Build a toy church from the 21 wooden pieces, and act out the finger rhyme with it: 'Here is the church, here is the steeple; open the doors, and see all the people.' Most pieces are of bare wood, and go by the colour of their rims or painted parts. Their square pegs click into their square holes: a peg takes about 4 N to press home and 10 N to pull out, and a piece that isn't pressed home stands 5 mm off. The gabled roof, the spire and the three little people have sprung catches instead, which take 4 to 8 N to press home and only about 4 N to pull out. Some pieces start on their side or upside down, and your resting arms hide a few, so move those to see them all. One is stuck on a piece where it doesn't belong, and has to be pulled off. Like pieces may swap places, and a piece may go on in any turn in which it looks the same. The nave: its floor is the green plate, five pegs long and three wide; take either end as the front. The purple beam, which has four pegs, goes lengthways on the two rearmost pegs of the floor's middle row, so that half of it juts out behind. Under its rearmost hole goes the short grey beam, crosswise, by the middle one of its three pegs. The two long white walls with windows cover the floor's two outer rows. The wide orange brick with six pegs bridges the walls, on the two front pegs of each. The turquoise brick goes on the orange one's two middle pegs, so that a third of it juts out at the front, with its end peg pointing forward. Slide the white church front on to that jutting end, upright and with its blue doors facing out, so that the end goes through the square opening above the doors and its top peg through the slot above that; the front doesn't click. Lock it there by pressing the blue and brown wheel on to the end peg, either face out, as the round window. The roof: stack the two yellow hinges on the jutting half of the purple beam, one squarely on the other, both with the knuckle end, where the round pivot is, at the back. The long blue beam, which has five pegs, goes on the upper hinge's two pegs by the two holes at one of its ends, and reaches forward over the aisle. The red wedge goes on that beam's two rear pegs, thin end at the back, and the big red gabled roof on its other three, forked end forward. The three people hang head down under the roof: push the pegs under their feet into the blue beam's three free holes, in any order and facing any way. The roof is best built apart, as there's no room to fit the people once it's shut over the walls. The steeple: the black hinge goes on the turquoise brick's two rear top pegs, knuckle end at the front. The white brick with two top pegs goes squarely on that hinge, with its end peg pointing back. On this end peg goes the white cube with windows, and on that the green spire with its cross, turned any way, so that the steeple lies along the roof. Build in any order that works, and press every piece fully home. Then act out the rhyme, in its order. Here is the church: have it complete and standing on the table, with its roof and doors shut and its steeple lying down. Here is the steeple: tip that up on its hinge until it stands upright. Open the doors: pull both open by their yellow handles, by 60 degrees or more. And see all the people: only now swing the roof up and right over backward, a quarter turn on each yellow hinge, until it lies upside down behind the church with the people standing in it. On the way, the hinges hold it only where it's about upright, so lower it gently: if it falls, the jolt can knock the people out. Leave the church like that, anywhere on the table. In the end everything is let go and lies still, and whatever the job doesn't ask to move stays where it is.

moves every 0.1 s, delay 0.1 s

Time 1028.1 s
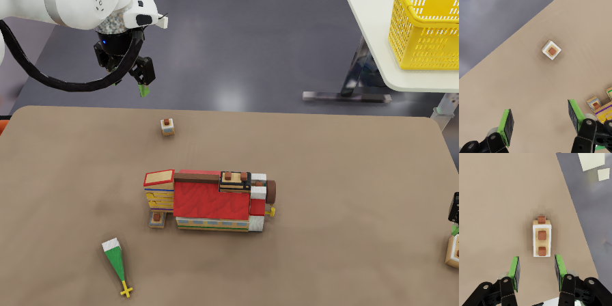C551 R623673339500600499590500457051e599552236 L443650421500600500588500452076e407575306

R505507500500501500500
R504507500
R502508500
R501506501
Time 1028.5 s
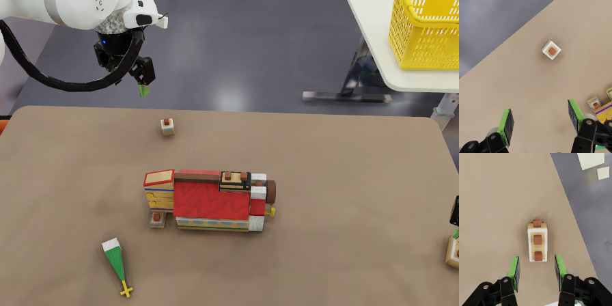C551 R624675339500600499590500456051e599552238 L443650421500600500588500452076e407575306

R501504501
R501501501
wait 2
R501509501
R502516501500501500500
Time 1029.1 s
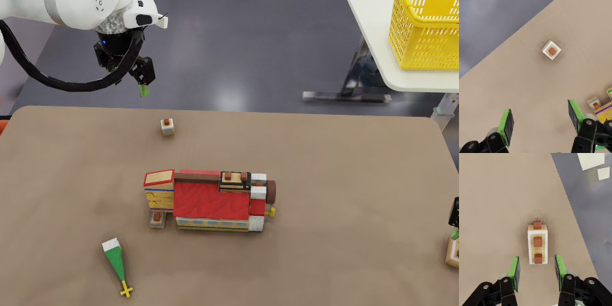C551 R624677339500600499590500456051e600552239 L443650421500600500588500452076e407575306

R502522501
R501518501
R499513500
R499510500
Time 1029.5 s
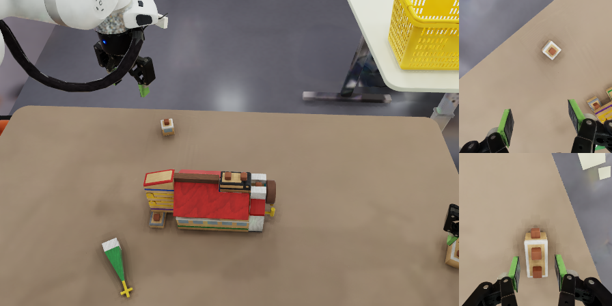C551 R625684340500600499589499455051e601552245 L443650421500600500588500452076e407575306

R499508500
R499507500
R499507500
R499508500
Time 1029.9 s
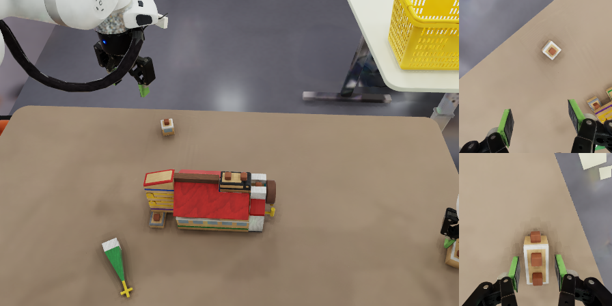C551 R625687339500600499589499455051e601552247 L443650421500600500588500452076e407575306

R499508501
R499507501
R499503500
hold
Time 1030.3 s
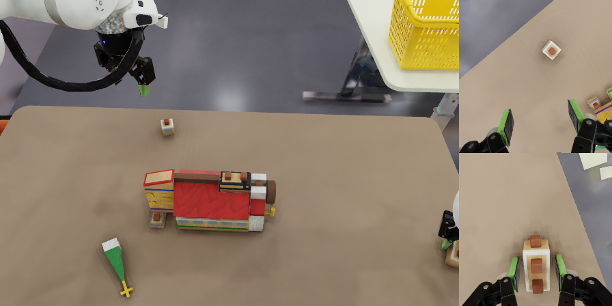C551 R625690340500600499589499455051e601552250 L443650421500600500588500452076e407575306

hold
hold
R499500500501500500460
R499500500501500500460
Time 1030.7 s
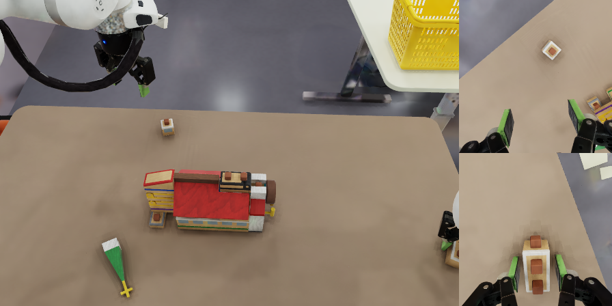C551 R625690340500600499589500455050e601552250 L443650421500600500588500452076e407575306

R499500500500500500460
R500500500500500500460
R500499500500500500468
R500500500500500500468
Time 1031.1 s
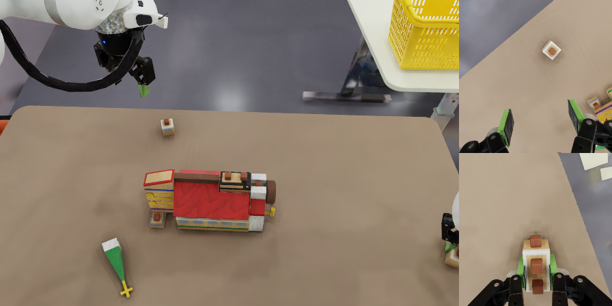C551 R625690339500600500589500455032e601552249 L443650421500600500588500452076e407575306

R500494500500500500468
R500490500
R495476501500498500490
R490466501500495500490
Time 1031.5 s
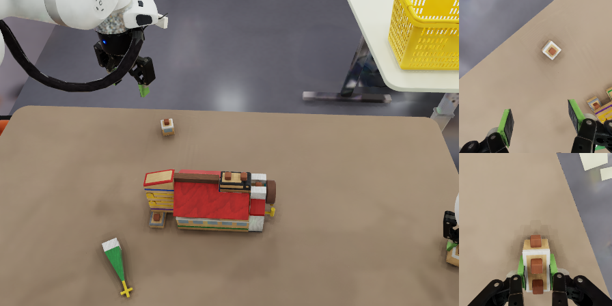C551 R625688340500600500589500455032e601552248 L443650421500600500588500452076e407575306

R480456503499491500490
R474453503499488499490
R469453505499486499490
R468453504500485500490
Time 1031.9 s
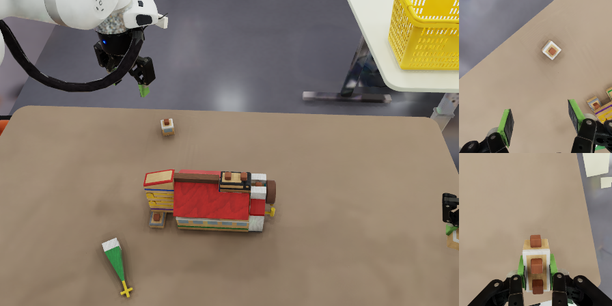C551 R616669342500600500595500469032e599553235 L443650421500600500588500452076e407575306

R469453504500485500490
R469453504500485500490
R468456505499486500490
R468459505499486500490
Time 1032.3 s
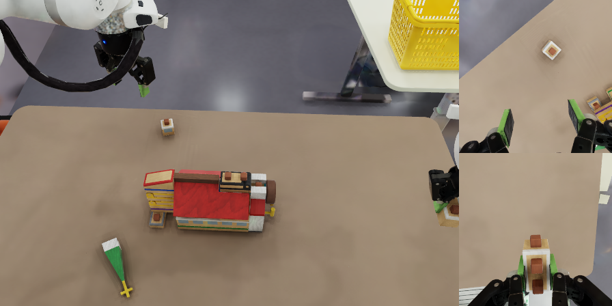C551 R602650344500600501600500491032e599554227 L443650421500600500588500452076e407575306

R470471505499486499490
R470481505499486499490
R472494505499487500490
R472499506500487500490
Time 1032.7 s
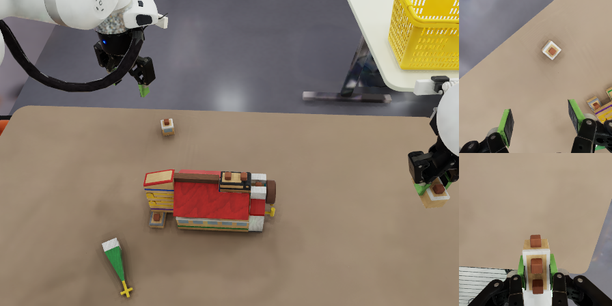C551 R589639346500600500599500512032e600554227 L443650421500600500588500452076e407575306

R472501505500487500490
R471500506500487500490
R472500507500487500490
R472500507500487500490
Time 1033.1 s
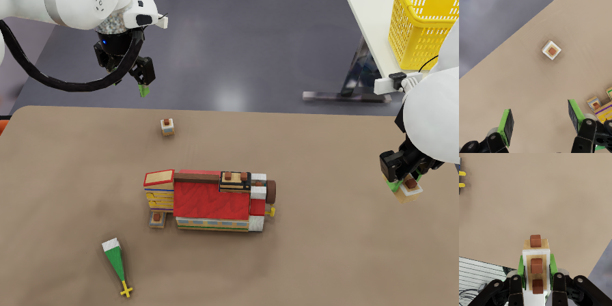C551 R577639348500600500595500532032e600553231 L443650421500600500588500452076e407575306

R471500506500487500490
R471500506500487500490
R472501507500487499490
R471501506500487499490
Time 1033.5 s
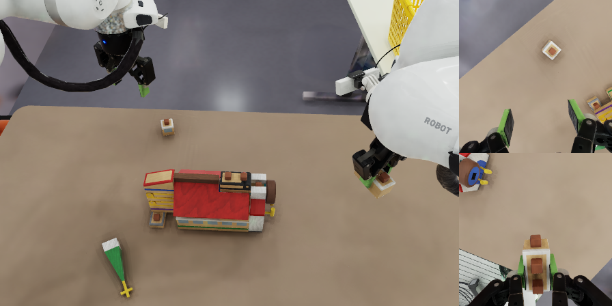C551 R565639351500600500587500550032e599552237 L443650421500600500588500452076e407575306

R471500506500486500490
R472499507500486500490
R472500507500487500490
R471501507500487500490
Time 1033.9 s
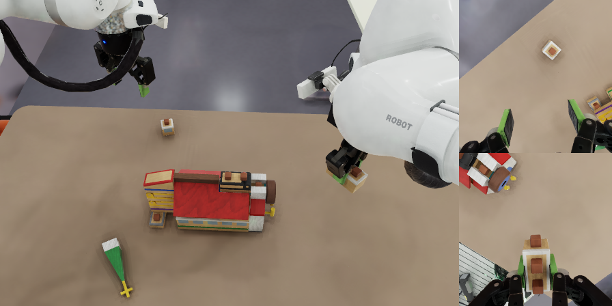C551 R553639353500600500574500567032e598552243 L443650421500600500588500452076e407575306

R471500506500487500490
R472500506500487500490
R471500506500487499490
R472501506500487499490
